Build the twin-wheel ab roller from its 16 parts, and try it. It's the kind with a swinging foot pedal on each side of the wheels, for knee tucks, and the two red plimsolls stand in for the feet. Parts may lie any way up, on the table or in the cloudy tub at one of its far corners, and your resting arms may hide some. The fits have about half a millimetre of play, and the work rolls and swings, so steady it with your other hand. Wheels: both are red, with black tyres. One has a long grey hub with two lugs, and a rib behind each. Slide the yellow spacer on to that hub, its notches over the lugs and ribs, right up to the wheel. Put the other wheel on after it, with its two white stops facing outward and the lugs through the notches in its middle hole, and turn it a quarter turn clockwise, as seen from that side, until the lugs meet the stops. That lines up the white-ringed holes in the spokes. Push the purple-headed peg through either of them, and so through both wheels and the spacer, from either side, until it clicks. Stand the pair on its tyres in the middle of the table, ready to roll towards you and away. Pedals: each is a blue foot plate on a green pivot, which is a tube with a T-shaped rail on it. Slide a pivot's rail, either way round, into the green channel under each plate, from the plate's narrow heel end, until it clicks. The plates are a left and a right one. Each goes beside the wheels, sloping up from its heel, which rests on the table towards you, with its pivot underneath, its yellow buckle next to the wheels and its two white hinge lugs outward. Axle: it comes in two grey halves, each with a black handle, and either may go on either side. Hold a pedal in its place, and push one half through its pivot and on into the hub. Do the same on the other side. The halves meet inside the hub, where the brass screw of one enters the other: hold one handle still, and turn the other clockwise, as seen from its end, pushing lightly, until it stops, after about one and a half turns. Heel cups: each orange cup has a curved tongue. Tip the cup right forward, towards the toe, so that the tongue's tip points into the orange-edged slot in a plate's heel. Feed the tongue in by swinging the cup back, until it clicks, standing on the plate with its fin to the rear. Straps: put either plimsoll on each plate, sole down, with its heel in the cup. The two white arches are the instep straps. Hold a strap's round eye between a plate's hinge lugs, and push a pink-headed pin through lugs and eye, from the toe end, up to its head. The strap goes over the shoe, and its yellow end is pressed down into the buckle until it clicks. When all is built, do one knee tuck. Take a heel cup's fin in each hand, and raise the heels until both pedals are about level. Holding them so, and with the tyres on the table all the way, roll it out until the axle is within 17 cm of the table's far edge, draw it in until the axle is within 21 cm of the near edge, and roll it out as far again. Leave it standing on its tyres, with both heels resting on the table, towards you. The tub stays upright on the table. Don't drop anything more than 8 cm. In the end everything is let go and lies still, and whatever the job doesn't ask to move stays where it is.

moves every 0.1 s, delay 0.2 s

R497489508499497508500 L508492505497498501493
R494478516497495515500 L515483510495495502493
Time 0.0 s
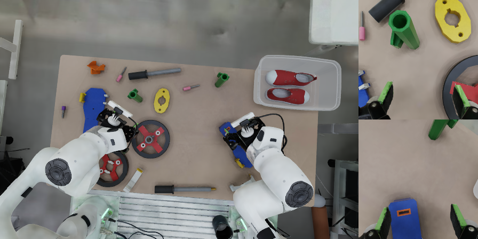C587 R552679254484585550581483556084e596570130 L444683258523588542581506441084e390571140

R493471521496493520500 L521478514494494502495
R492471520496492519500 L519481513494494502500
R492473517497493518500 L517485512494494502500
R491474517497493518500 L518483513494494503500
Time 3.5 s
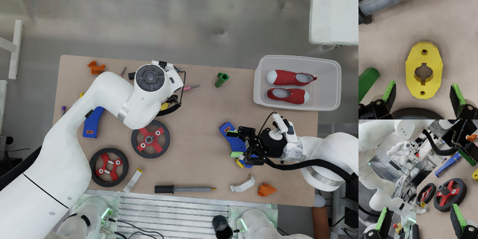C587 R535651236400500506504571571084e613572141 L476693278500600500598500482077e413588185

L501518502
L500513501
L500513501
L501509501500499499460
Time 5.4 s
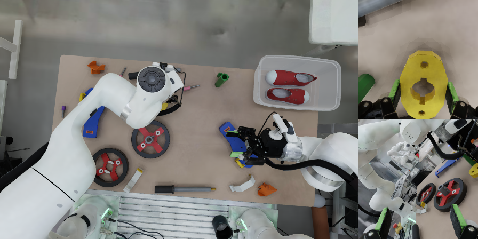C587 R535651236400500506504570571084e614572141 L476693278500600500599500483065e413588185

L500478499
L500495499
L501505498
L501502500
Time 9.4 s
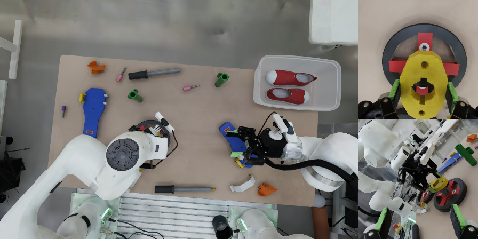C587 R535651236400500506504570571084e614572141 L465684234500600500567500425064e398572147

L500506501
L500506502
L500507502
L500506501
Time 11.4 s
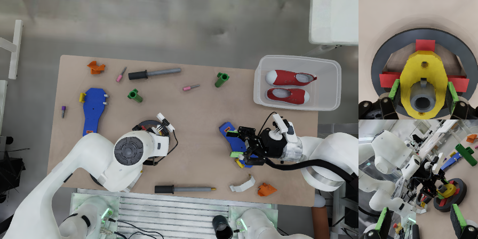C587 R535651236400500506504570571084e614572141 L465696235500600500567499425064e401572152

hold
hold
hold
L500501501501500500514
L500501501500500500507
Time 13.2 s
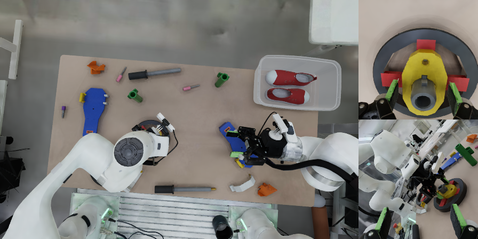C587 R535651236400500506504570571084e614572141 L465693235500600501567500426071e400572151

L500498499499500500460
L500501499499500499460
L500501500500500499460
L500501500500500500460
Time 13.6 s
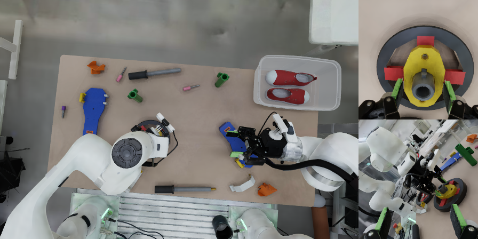C587 R535651236400500506504570571084e614572141 L465691234500600500567500426050e399572150

L500501500500500500460
L500500500500500500466
L500500500500500500466
L500500500500500500466
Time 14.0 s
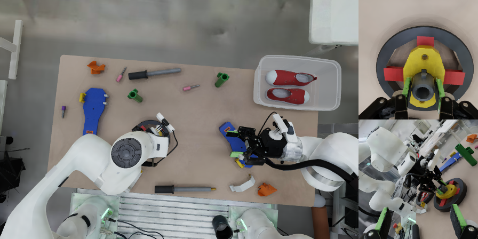C587 R535651236400500506504570571084e614572141 L465691235500600500567500426035e399572149

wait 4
L500488500
L500475500
L500454500
L500445499
L500466499
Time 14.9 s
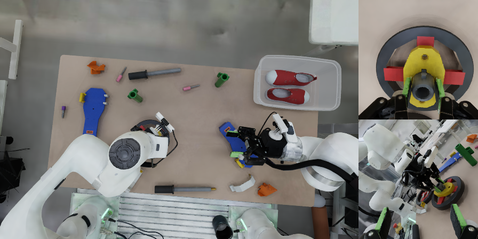C587 R535651236400500506504570571084e614572141 L465682235500600500567500426035e398572147

L501491500
L502506501
L502500502
L500495500
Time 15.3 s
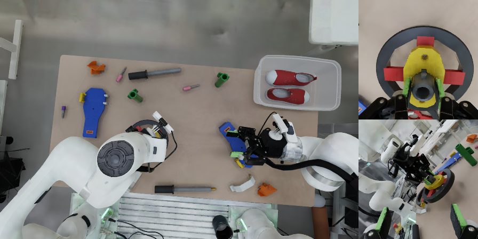C587 R535651236400500506504570571084e614572141 L465675234500600500567500426035e396571142

L499497499
hold
hold
hold
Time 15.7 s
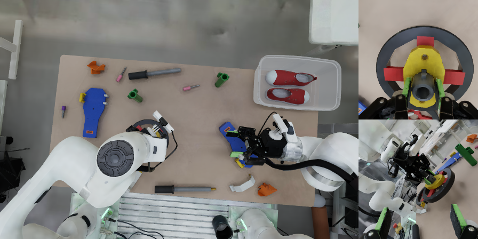C587 R535651236400500506504570571084e613572141 L465673234500600500567500426035e395571142

R496500501500500500488 L506497501502503493490
R493500501500500500488 L512494502505506485490
R490500502500500500491 L512491500506507482490
R491500502 L510492498506507483490
R491501502 L513492500505507483490
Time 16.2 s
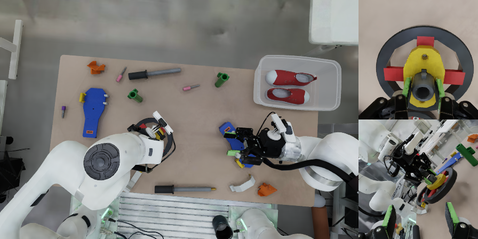C587 R533650236400500506504571571072e613572142 L469671236517598506561494421035e392571139

R491501502 L513492501505506483490
R491501502 L512492500505506483490
R491501502 L513490500506507482490
R491500502 L512491500506507482490
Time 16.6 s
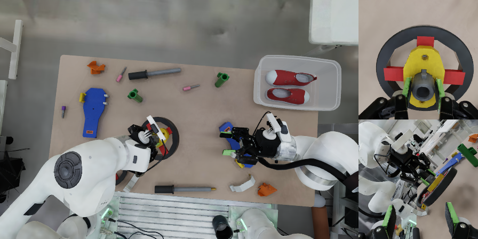C587 R529650236400500506504571571072e612572142 L474668236541590510550487414035e386571135

R491501501 L512491500506507482490
R491501502 L514490500505507482490
R491501502 L514490500505507482490
R491501502 L513490501506506483490
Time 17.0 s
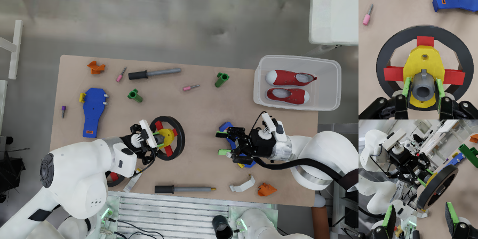C587 R526650236400500506504571571072e610572143 L480664237564576512537483408035e380572137

R491501502 L513489501506506482490
R491501502 L513489501506507482490
R490501502 L513488502505507482490
R491500502 L513489503505506482490
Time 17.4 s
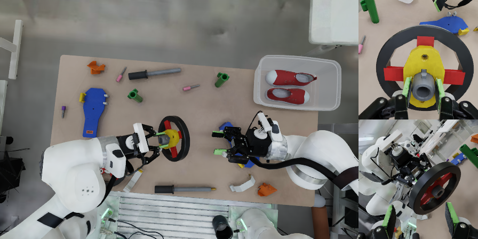C587 R522650236400500506504571571072e609572144 L485660237582556511523484404035e376572142

R491500502 L515490502506507482490
R491501502 L514490502506507483490
R491502502 L513489503505507483490
R492501502 L512490503505506484490
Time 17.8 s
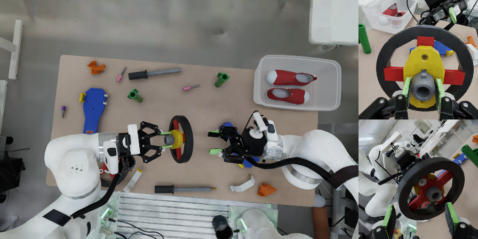C587 R519650236400500506504571571072e607572145 L490656237594533505510489401035e378572147

R493500502 L510492502504505486490
R494500502 L509494501503504489490
R496501501 L505495500502502494490
R497501501 L504496501501502495490
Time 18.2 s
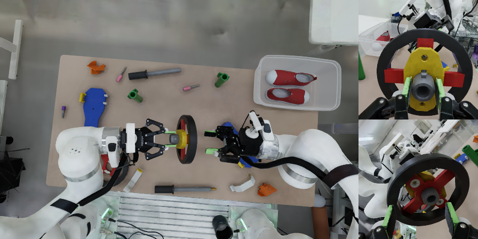C587 R516650237400500506504571571072e605572145 L494653238599513499500495400035e384572153

R497501501 L506493500502503492490
R495501501 L507494500503504490490
R494501501 L507496501502503491490
R496501502 L505495500501502495490
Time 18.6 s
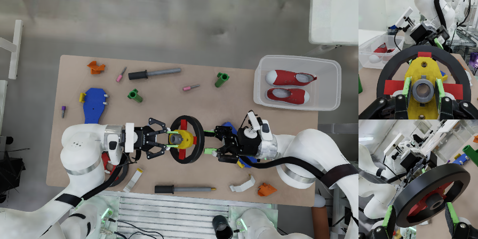C587 R515650237400500506504571571072e605572145 L496651238600504496496499400035e388572156

R499501502 L502497501
L501498499
L500498499
L500498499
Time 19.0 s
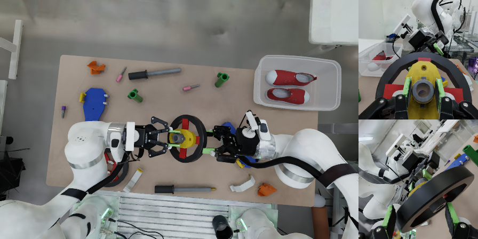C587 R514650237400500506504571571072e604572146 L497651239600500495495500400035e392573158

L500498499
L500498499
hold
hold
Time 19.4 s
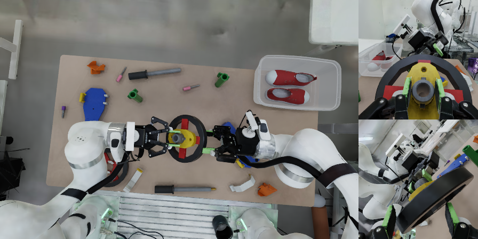C587 R514651237400500506504571571072e603572146 L497650239600500495495500400035e392573158

hold
R505500500498500501500 L500499501498498500490
R511500499496500501500 L501499502496497501490
R514501499496501501500 L501499502496496502490
R513500498496501501500 L502499502495496502490
R511500497494501502500 L501499503495496501490
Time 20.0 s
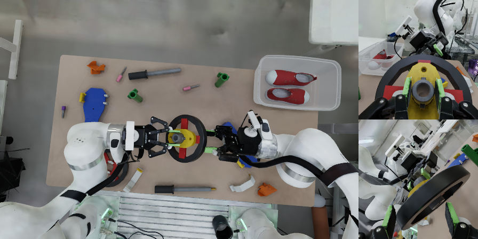C587 R517651237400499507504573568072e604572146 L497650239600501497497496400035e390573157

R510500498493501502500 L502499503495496501490
R506500498491502503500 L502499505492493502490
R503500499489502504500 L502498507490491502490
R502501500488503504500 L502497506489491502490
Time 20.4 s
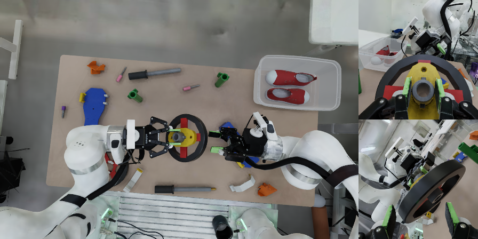C587 R521651237400497509503581559072e606572145 L498649241600503504505486401035e388572155

R501501500488503504500 L502498507488490502490
R501501500488503504500 L502499508488490501490
R501501500488503504500 L502498507488490499490
R500501500488503504500 L501499507487491498490
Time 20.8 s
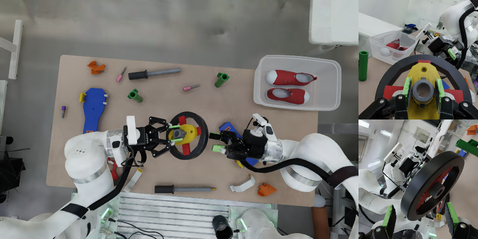C587 R522651237401493514500590543072e607572144 L498648244598507518519470407035e384572152

R500500500488503504500 L501499507487492497490
R499500500488503504500 L501499506487493496490
R499500500487503504500 L499500507487493495490
R498501500487503504500 L500501506488495494490
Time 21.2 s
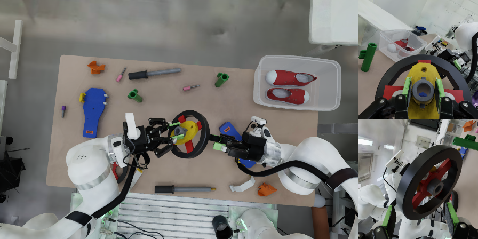C587 R522652238403490520496596526072e609572144 L498648247596506528527451417035e383572152

R498501501488503504500 L500501505488496492490
R497500501488503504500 L499503506488497490490
R496500501488503504500 L499504505488497490490
R495500501488503504500 L500503504488498490490
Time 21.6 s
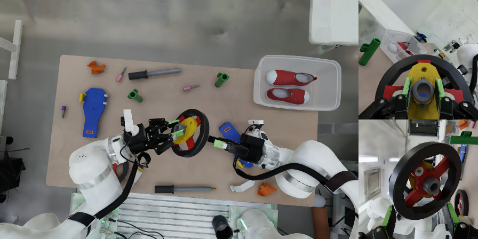C587 R521652238404489527491599508072e611572143 L498648249594500533525433430035e384572152

R496501502487503504500 L500502505488498491490
R494500502487503503500 L500503505489499490490
R494499503488503503500 L500504505488499490490
R493499503488503504500 L500504504488500490490
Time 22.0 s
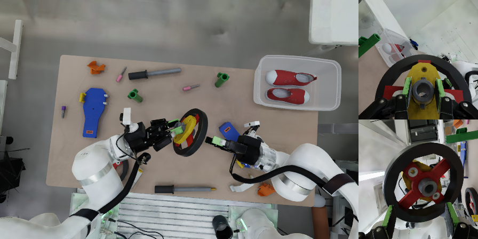C587 R520652239406490533485598489072e612572142 L497648251593492536515419443035e387572154

R493501503488503504500 L500503504488500491490
R492501502487503504500 L500503504488500492490
R493499503487503504500 L501504504488500494490
R493499502488503504500 L501502505489500496490
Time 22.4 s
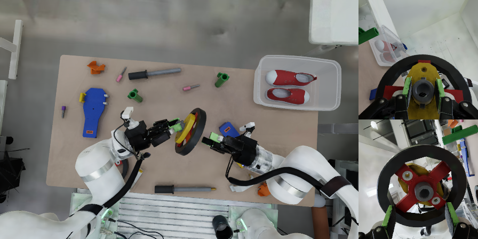C587 R517652241408491539479594472072e613572141 L497649252591486538503409459035e391572156

R493500502489503503500 L501501506489501497490
R494500501493501502500 L501502504493501499490
R495499502493501502500 L502502503493501500490
R495499504490502503500 L501503504490501499490
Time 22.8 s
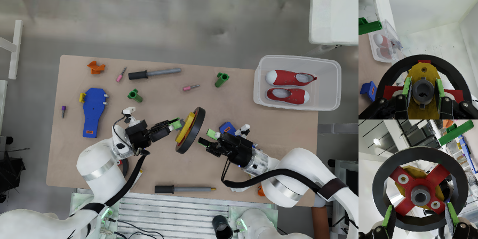C587 R514652242410493544473587459072e614573141 L497649253591486539497404472035e392573156

R495500502492502502500 L501501504493501500490
R497499500497501501500
hold
hold
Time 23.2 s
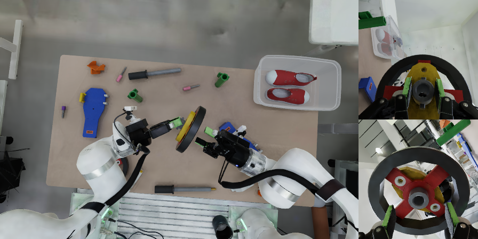C587 R513652243412494546470582452072e614572141 L498650254591489539496402482035e392573157

hold
R492499503
R486498506
R482498508
R490499505
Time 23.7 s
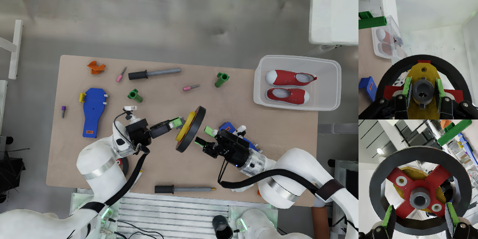C587 R511651244412494546469582452072e612572141 L498650254591489539496402482035e392573157

R494499504
R494500504
R491500505
R493500503
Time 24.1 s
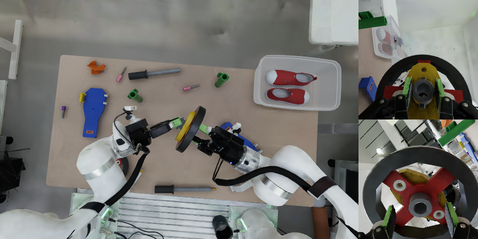C587 R507651246412494547469582452072e608572143 L498650254591489539497402482035e392573157

R495499503
R495500503
R492500504
R492501503
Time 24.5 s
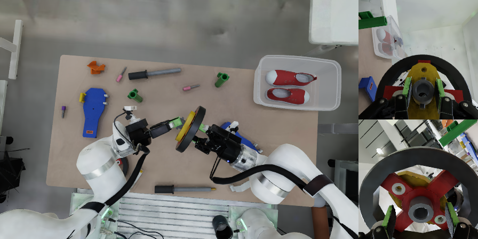C587 R505651247412494547469582452072e605571144 L498650254591489539497402482035e392573157

R496500502500500499460
R499500500500500499460
R500500500500500500460
R499499500500499500460
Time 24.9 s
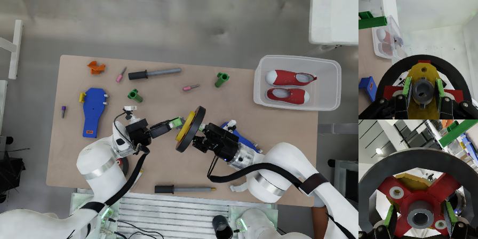C587 R503651248412495547470582452059e603571145 L498650254591489539497402482035e392573157

R499499499500499500460
R499500499500499500460
R499500499
hold
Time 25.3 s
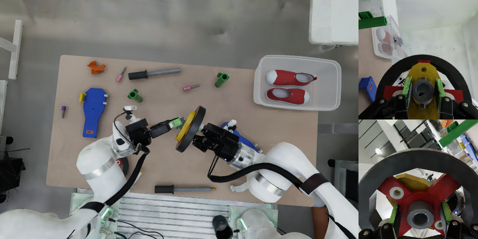C587 R503651248411495546470583452059e603571145 L498650254591489539496402482035e392573157

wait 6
L500500500500500500514
L500500500500500500514
L500500500500500500514
R501499502 L500502500500500500508
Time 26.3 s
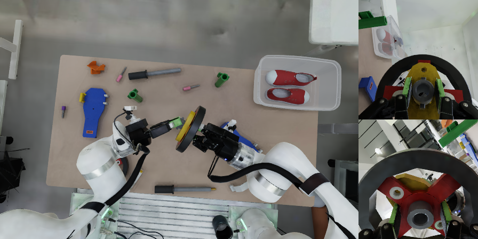C587 R503651248411495545471582452059e603571145 L498650254591489539496402482041e392573157

R503498504 L500503499
R502499502
hold
hold
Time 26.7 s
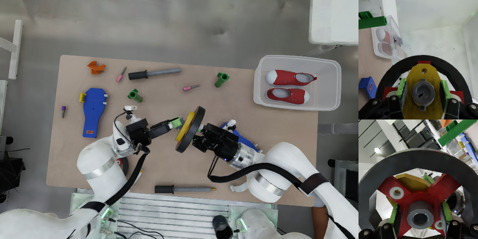C587 R503651248411495546471582452059e602571145 L498650254591489539496402482049e392573156

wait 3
L491500497
L482501493
L485500493
L488499494500500500523
L491501495500500501523
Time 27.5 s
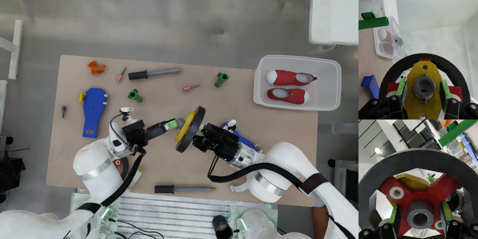C587 R503651248411495546470583452059e602571145 L493650252591489540496402482049e389572155

L488502494500500500520
L488500495500501500511
L492501496
L493500497
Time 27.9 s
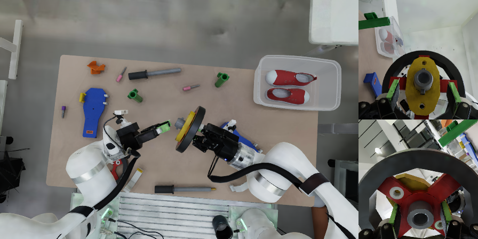C587 R503651248411495546470583452059e603571145 L489651251591489540496402482072e384572154

L493500496
L493500497
L493500497
L496500498
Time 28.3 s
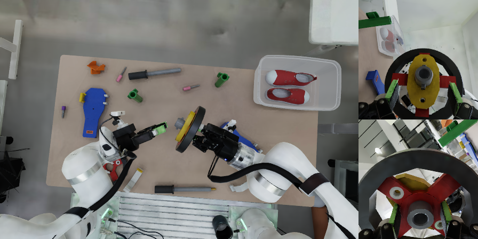C587 R503651248411495546470583452059e603571145 L486651249591489539496402482072e382572153

L498500499
hold
hold
hold
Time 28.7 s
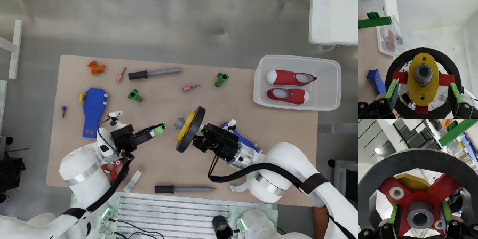C587 R503651248411495546470583452059e602571144 L485651249591489539496402482072e381572152

R500499500502500499490e500500499
R499496500507499497490e498499498
R499492500514497494490e495499496
R499490499521496491490e492498495
R499491498525495489490e489498496
R498493496528493488490e487499497
